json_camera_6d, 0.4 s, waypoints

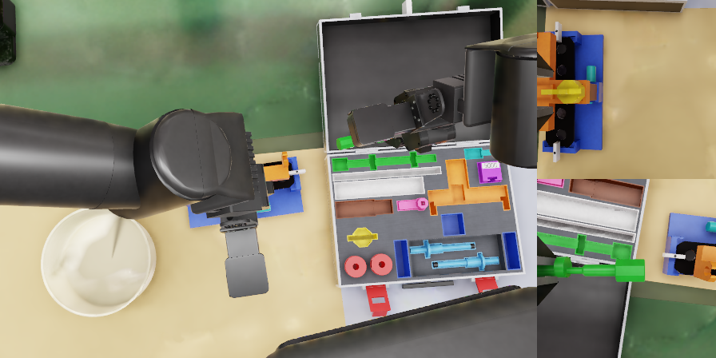R 197 -74 779, -19 10 98, -24 -97 5, 10. L -40 30 724, 1 15 99, -99 15 -2, 26. Camera 904, 0 -15 -99
{"right": {"position": [0.197, -0.074, 0.779], "rotation": [-0.953, 0.223, -0.203, -0.239, -0.970, 0.053], "gripper": 0.010}, "left": {"position": [-0.040, 0.030, 0.724], "rotation": [0.151, 0.977, -0.150, -0.989, 0.150, -0.017], "gripper": 0.026}}

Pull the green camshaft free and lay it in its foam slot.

{"right": {"position": [0.203, -0.050, 0.813], "rotation": [-0.990, 0.120, -0.072, -0.130, -0.979, 0.157], "gripper": 0.000}, "left": {"position": [-0.041, 0.030, 0.724], "rotation": [0.150, 0.977, -0.149, -0.989, 0.149, -0.018], "gripper": 0.025}}
